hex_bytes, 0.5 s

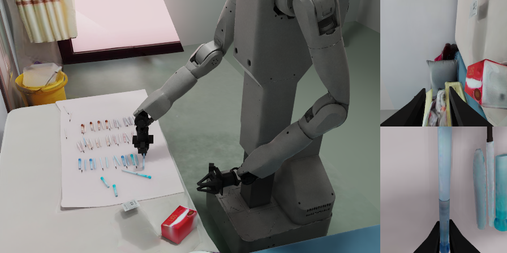R -231 1280 1631, -1 100 0, -100 -1 -6, 10. L 40 1153 1251, -94 0 -34, 0 100 0, 29. Base. Camera 1298, 0 56 83, 100 0 0

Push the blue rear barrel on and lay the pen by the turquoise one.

8057FF800800800800C03800800800800800800AA9800800800
